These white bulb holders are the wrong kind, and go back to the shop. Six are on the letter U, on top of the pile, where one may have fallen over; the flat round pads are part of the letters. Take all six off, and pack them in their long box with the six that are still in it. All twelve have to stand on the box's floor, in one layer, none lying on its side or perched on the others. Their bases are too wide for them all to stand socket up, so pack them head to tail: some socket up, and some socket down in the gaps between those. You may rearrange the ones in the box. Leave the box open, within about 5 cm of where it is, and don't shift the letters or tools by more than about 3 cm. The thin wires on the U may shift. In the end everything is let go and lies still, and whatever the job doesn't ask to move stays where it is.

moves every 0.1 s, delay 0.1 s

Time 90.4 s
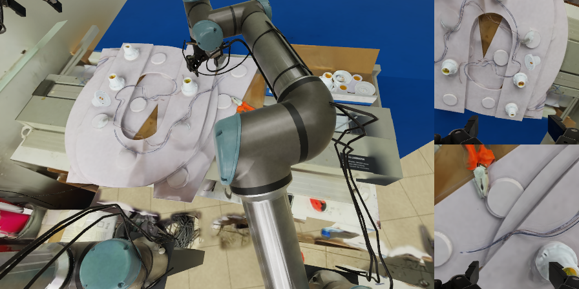C562 R469657418496600507414501449088 L387569384497591542400500494088

R447503483500503501500
R467504488
R482504493
R491504496
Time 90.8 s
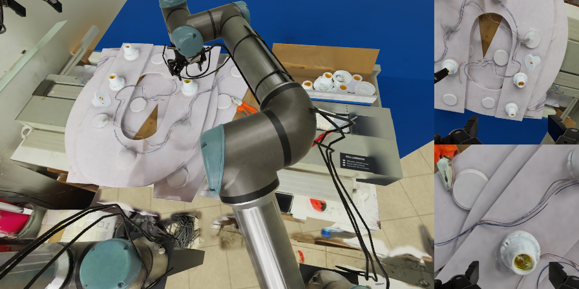C562 R457657414496600508413500451088 L387569384497591542400500494088

R496505498
R498505499
R499505499
R500504500
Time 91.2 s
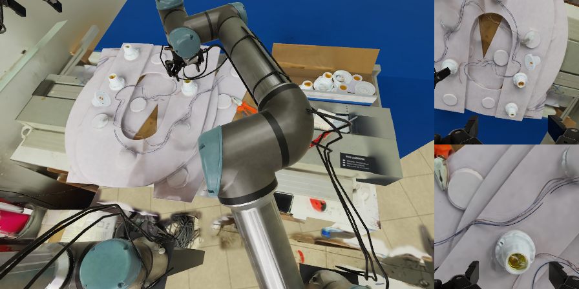C562 R456658413496600508413500451088 L387569384497591542400500494088

R500502500
hold
hold
hold
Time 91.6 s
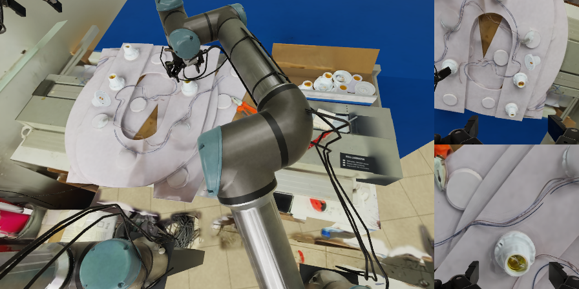C562 R456658413496600508413500451088 L387569384497591542400500494088

hold
R500502501
R499506501
R498511501500500500492
R496516501500500500492
R496519500500500500488
R495520500500500500488
R496516500500500500491
